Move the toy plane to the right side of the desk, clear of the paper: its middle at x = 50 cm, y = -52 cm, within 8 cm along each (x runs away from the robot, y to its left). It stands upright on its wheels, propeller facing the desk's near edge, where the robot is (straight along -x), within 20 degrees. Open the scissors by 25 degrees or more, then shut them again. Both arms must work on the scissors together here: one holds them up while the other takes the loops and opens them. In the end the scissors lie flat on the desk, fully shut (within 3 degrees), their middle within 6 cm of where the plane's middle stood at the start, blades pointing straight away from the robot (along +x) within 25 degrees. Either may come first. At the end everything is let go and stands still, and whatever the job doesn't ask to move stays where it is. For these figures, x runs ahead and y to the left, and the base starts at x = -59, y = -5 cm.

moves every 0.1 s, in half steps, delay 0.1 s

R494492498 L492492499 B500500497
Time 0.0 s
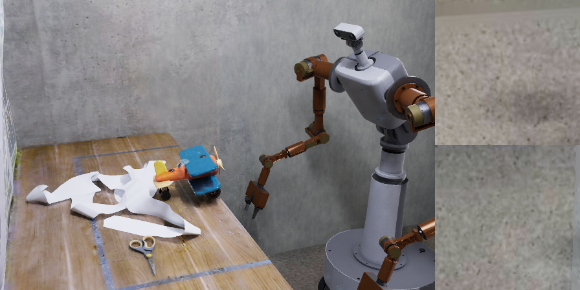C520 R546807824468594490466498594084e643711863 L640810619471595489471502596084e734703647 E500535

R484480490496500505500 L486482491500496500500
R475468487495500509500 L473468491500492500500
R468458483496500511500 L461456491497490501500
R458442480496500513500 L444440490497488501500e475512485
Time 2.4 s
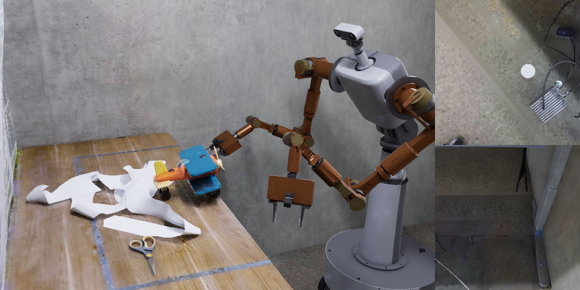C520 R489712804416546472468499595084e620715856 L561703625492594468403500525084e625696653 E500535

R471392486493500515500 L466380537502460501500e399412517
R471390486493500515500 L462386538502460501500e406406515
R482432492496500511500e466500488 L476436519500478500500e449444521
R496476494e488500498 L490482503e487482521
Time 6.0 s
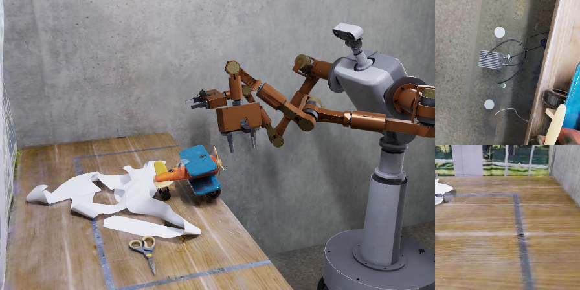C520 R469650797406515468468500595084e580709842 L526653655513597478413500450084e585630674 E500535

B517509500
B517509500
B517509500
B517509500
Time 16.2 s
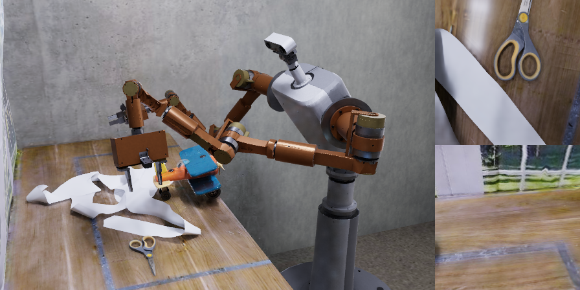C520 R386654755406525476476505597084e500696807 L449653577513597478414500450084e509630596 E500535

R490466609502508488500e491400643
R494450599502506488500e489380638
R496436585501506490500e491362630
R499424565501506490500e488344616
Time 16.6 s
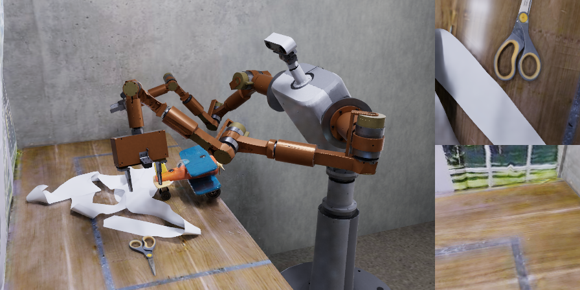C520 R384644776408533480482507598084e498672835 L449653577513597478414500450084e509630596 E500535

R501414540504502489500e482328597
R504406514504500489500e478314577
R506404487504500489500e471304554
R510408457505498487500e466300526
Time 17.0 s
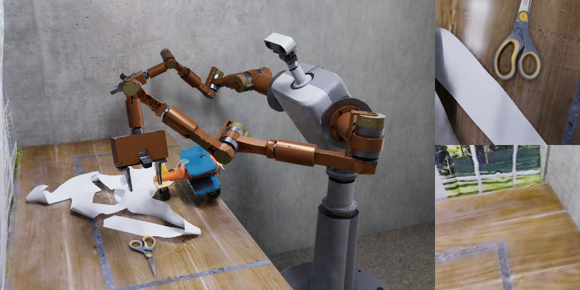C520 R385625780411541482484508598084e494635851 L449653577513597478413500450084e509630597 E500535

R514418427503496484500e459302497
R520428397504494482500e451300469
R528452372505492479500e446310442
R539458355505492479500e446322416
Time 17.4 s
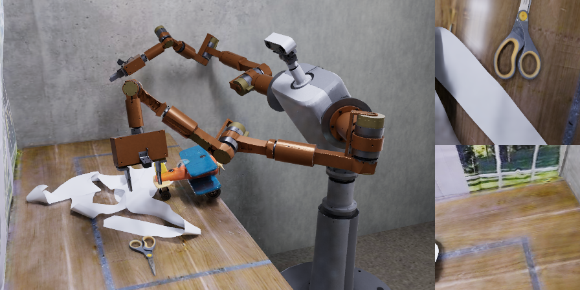C520 R390610760418553479482509598084e484595846 L449653577513597478413500450084e509630597 E500535

R549482337506492475500e442338392
R559506332506492475500e443362375
R574528325509490473500e445378357
R586546326510492472500e447400345
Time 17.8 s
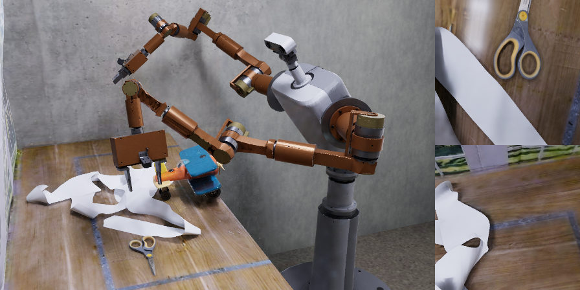C520 R402610725431568477478510597084e473565822 L449653577513597478413500450084e509630597 E500535

R598560335510492470500e451422338
R610572345512492470500e458442336
R617580360512494470500e466458339
R623584375514496471500e473476343
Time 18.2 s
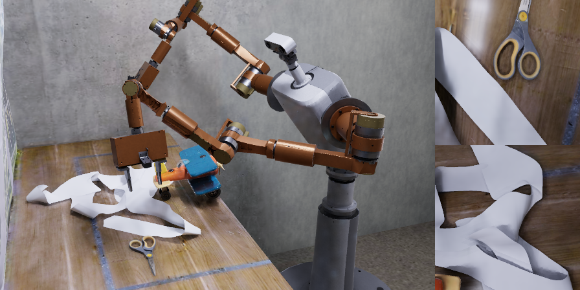C520 R425624692449583480476508597084e465552790 L449653577513597478413500450084e509630597 E500535

R623582394513496473500e479490351
R623580411513496475500e486500366
R615572429514498477500e492506381
R601562446513498481500e497510398
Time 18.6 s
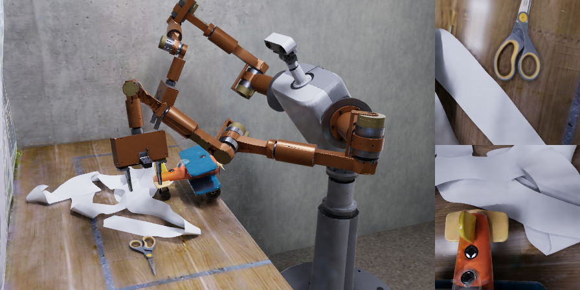C520 R450640672466593487475504597084e461550762 L449653577513597478414500450084e509630596 E500535

R591554457510498484500e499512415
R574542468509498486500e502512433
R554530478506498489500e502510452
R531518490e501506473
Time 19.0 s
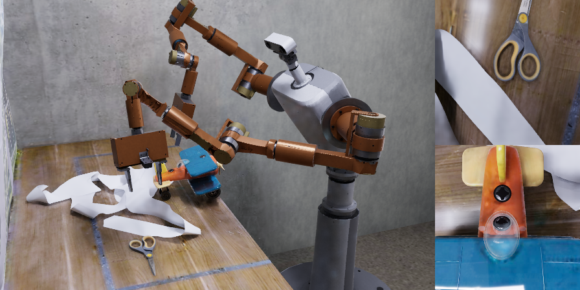C520 R466649665476597493474500597084e461552748 L449653577513597478414500450084e509630596 E500535

R511506498e499502489
hold
hold
hold
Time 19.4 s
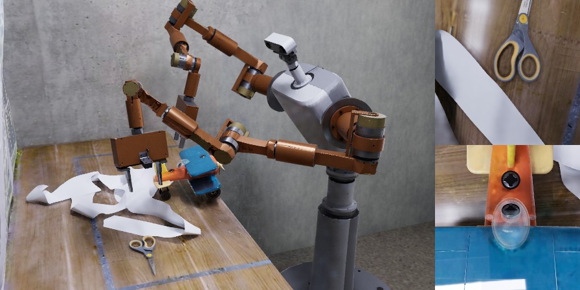C520 R467650664476597493474501597084e461553745 L450653576513597478414500450084e509630596 E500535

hold
R500512500503500499500
R498524499
R498544499501502496500
R496560501
R496572501501500496500
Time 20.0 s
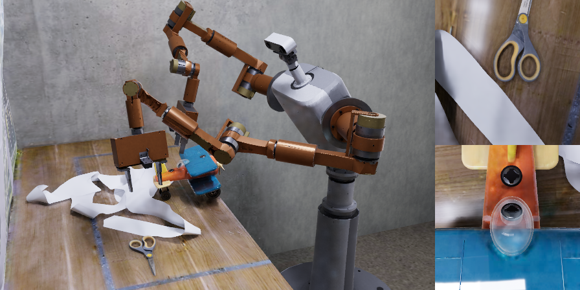C520 R467658664478597494475501597084e459557742 L450653576513597478414500450084e509630596 E500535

R497576501
R499574502
R502572501
R502562501
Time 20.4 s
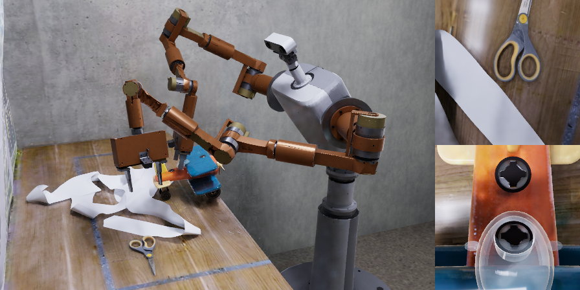C520 R466674664479598494475501597084e455563738 L450653576513597478414500450084e509630596 E500535

R502554501
R500538500
R500526500
R500514500
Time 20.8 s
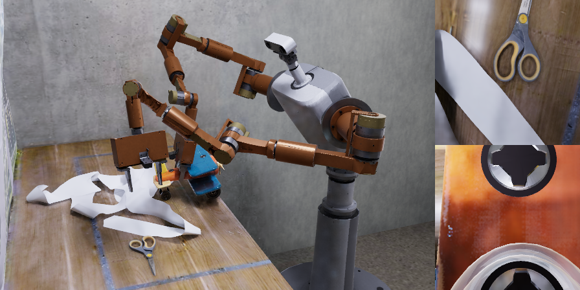C520 R466682664479598494475500597084e454568735 L450653576513597478414500450084e509630596 E500535

R500506500
R500502500501500498460
R502500501501500498460
R502500501500500500460
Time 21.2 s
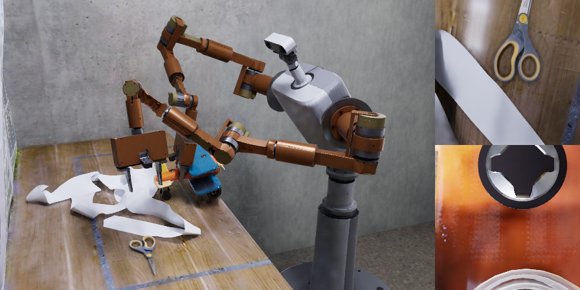C520 R466683664480598495475500597060e453569735 L450653576513597478414500450084e509630596 E500535

R500500500500500500460
R500500500500502500460
R500498500500502500460
hold
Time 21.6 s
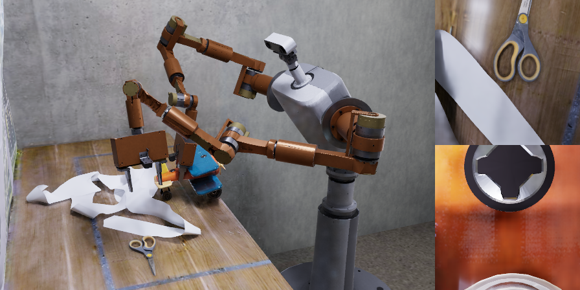C520 R466683665480598495475500597056e453569735 L450653576513597478414500450084e509630596 E500535

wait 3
R500494500
R500488500
R502468501
R503450499
R502430507499498502490
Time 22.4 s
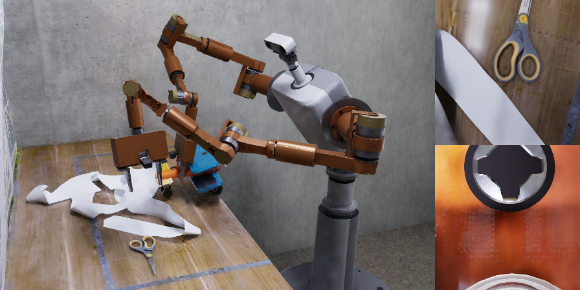C520 R467678665480598495476500597056e454565738 L450653576513597478414500450084e509630596 E500535

R501418515
R490422535 Le498504487
R482430551 Le497506484
R468450574500498500490
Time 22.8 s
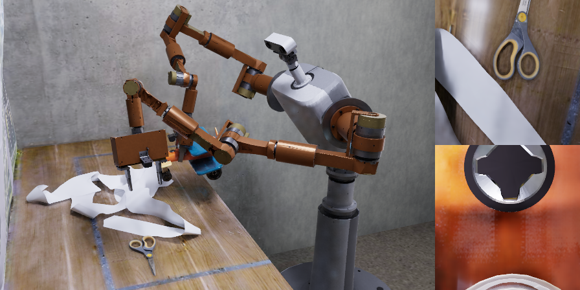C520 R465662672480598495475499597056e456559749 L449652576512597478413499450084e509630595 E500535

R458464591
R447480602500498500490
R443490603
R440496606497498501490
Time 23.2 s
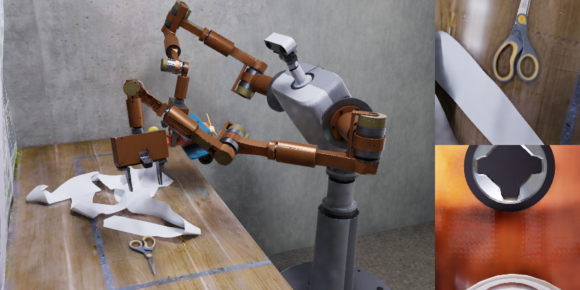C520 R456658692480598495473499596056e456558773 L450652576512597478414499450084e509630594 E500535

R439498608
R441498609500498500490 Le497504484
R442498607 Le498504482
R440498606 L500508500
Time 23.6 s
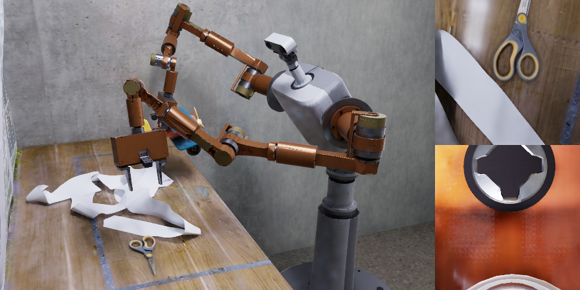C520 R443658715480598495470499595056e458564799 L450652576512597478414499450084e509631593 E500535

R440498606500498500490 L499516502504502501500
R442498607 L497532503507504505487
R442498607498498499490 L494544504511506506487
R439498608 L492560506513508506481
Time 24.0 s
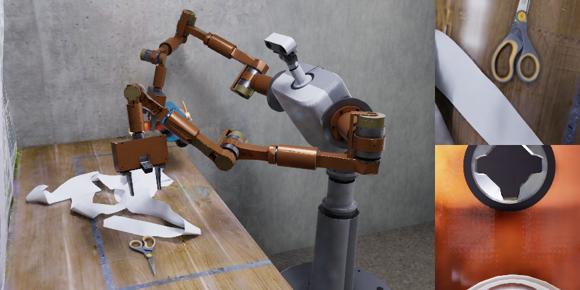C520 R430657737480598495468499595056e465573820 L449658576510598482413500451073e510637591 E500535

R441500609 L492568506514508507485e513562475
R442504605500500500490 L492572506516508508481e515566469
R442506599500498500490 L492570506516508508484
R443518592 L494568506514506507485
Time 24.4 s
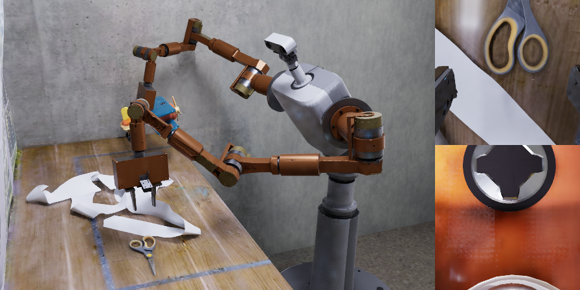C520 R418658760480598494467499594056e473584836 L447673577503600493410500456047e513648589 E500535

R446528583499498502490 L495560507511506506489
R449544573 L498556506508506503492
R451554561 L498550506504504501495e514538473
R465560547 L500546506e512534472
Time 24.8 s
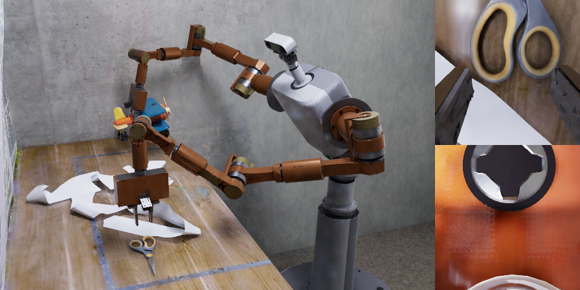C520 R406667776479598494466499594056e477591842 L446685578500600499409500459034e516657588 E500535

R475564536 L501544503
R487560519 L502538505
R495554509 L502530507
R499540504 L502520507
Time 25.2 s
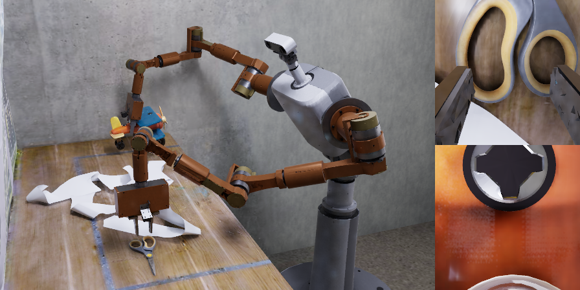C520 R403678780479598494467499594056e477593842 L446692577500600499409499459034e518662585 E500535

R502530501 L500514506e502512475
R502518501 L500506506e502508471
R500508500 L502502507
L502500507
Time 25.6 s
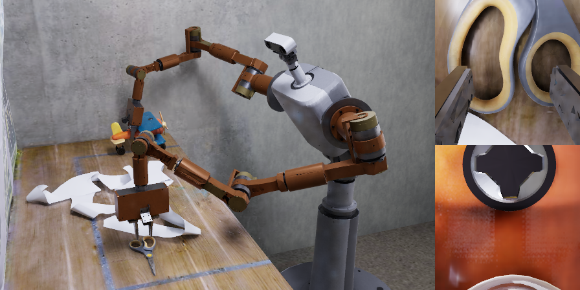C520 R403683780479598494467499594056e477592842 L446694577500600499409499459034e519664582 E500535

L502500507
L502500507
L501500504
hold
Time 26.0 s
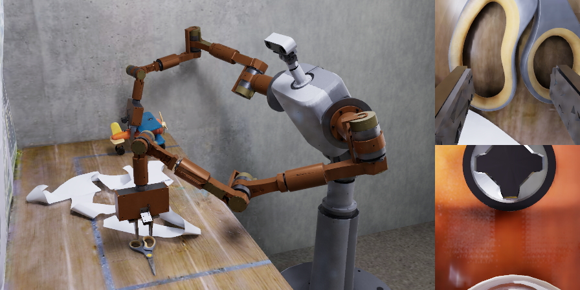C520 R403683780479598494467499594056e476592841 L446695578500600499408499460034e519664582 E500535

hold
hold
R502500501500498500514 L500500500
R499500502500500500510 L498502499
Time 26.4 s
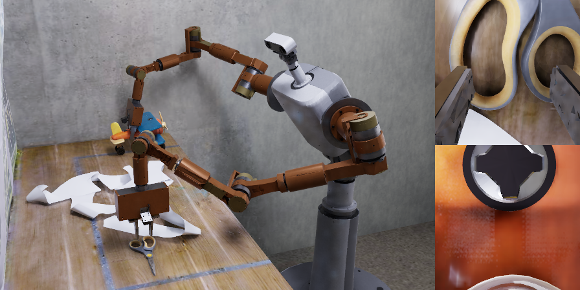C520 R403683780479598494467499594058e476592841 L446695578500600499408499460034e519664582 E500535

R499500502500500500519 L496508499502500501500
R500500500500500500510 L496512499
R500492500500500500509 L498518499e503508480
R500482500500500500505 L498520499e504510476
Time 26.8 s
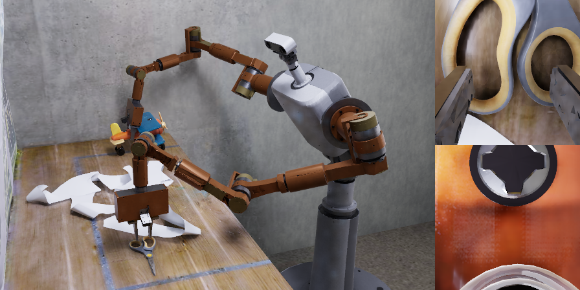C520 R403683780479598494466499594080e477592841 L445696578499600500408499460034e519665581 E500535

R500458500 L501524496
R500436500 L500522500
R501420498 L500518500
R501414496 L500514500
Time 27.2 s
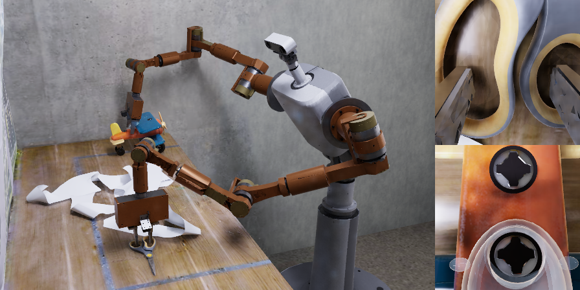C520 R403671780480598494466499594083e477592842 L445701578499600500408499460034e520667578 E500535

R506412489 L500506500
R510414484 Le498500480
R508438488 Le498500476
R506458489
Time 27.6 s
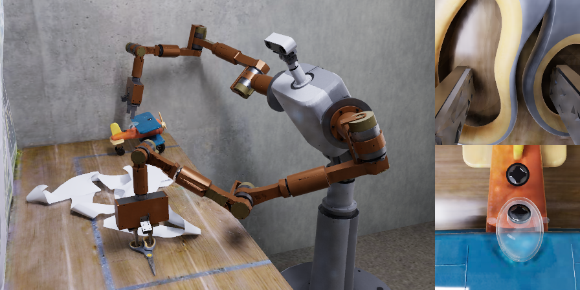C520 R405654777479598494466499594083e478590842 L445702578500600500408500460034e520668577 E500535

R504480495
R500494500
hold
hold
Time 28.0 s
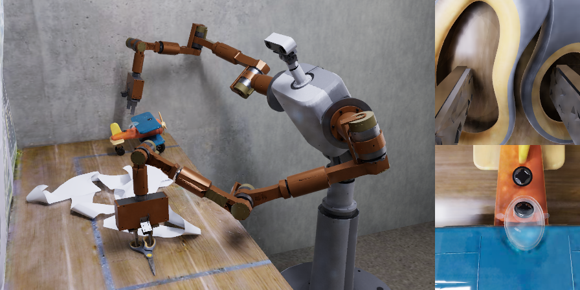C520 R405652777479598494466499594083e478590841 L445702578500600500409500460034e520668576 E500535

R506500489497500497500 L500500500500500500486
R513498481493498495500 L500500500500500500486
R523494464487498494495 L500500500500500500483
R533492448484498490495 L498500499500500500486
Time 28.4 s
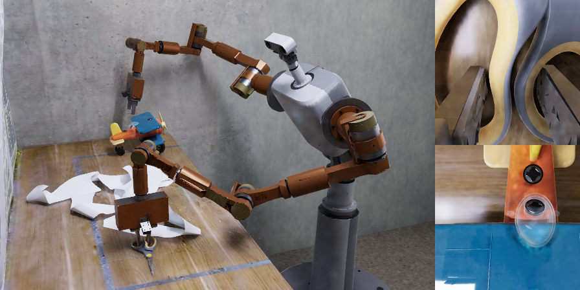C520 R407651774482598490466503594082e478589841 L445702578500600500408500460021e520668575 E500535

R544490433481498489492 L497492497501500498481e494492481
R550490422477498488494 L494484494500500500481e491486478
R551488420475496485492 L491466489500500500481
R550488422475496485494 L489446488
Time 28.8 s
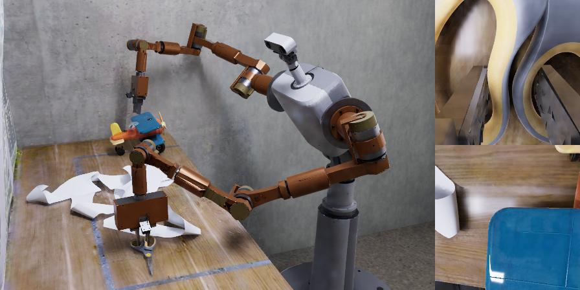C520 R417649757492596472466523591070e477590841 L444700577501600500408501460020e518665573 E500535

R551490420475498485492 L491424495
R553490421475498485493 L493408502501502503490
R553488421475496485492 L504406520502510505490
R550488422475496485494 L510410537502516507490
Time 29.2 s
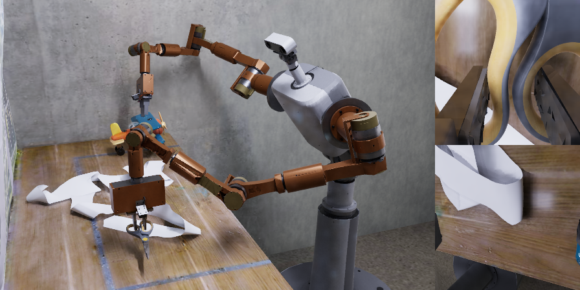C520 R427647742501590457467541585061e476590840 L444685576500600500408500461020e515658573 E500535

R550490422475498485492 L520426558503524510490
R550490422477498486493 L528438573505532510490
R553490421475496485492 L531454583506538513490e506508519
R553488421475496485494 L530466584507540515490e510516514
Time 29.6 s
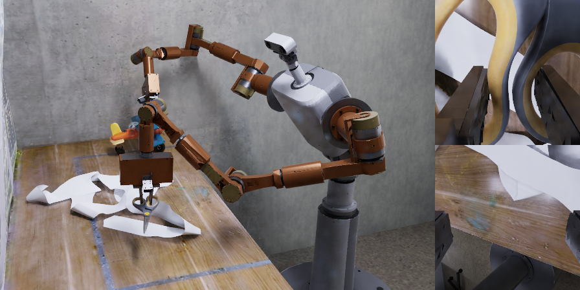C520 R438644725512580441471559575051e474590838 L448669588493600504402494480020e514655577 E500535

R552490423475498485492 L528484584507544515490
R552490423475498485493 L526496585507546517490
R550490422477498486492 L526500585507546517490
R550490422477496486494 L526500583507546515490e515524501
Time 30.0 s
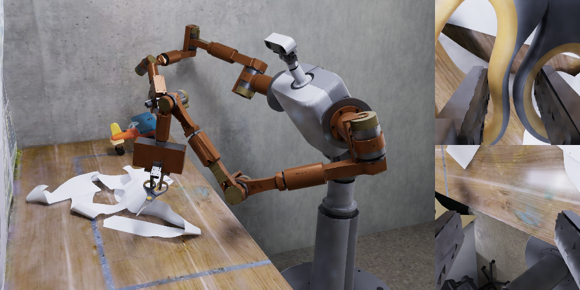C520 R450641706521564426477577560038e470590835 L454666608483597515403480516020e517660581 E500535

R546500427481496489494 L526500583507548515490e511520491
R538510433486498491500 L526502583507548517490
R532522439492500493500 L526502583507546517490
R526530443495500496500 L526502583507546515490
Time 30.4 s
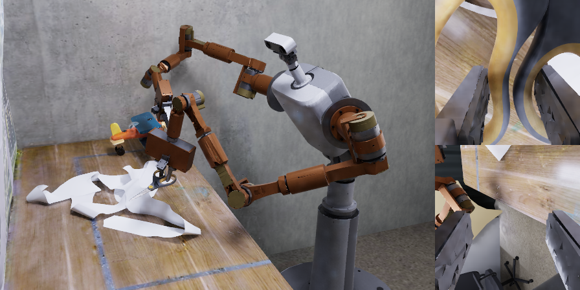C520 R458642691527554420482584551033e464590828 L459666626478594527418468547020e520664582 E500535

R523536446 L526500583507548515490e503508484
R519538450 L525500581507546517490e498502474
R519540450e463518453 L524500578507546517490
R519540450e464524452 L527500581507546517490
